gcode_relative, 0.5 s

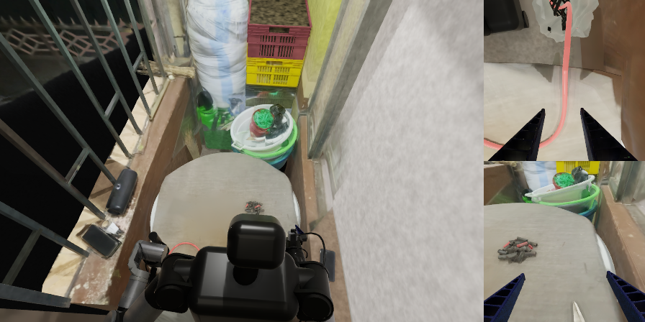R 338 -213 110, 95 16 -28, 16 -99 0, 103. L 130 397 59, -1 7 -100, 12 99 7, 47. Camera -143 12 1384, 57 2 -82, 6 -100 2

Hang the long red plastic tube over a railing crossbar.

T2 G91 G1 X0.1 Y-0.2 Z-6.6 A0.0 B0.0 C0.0 S28.1
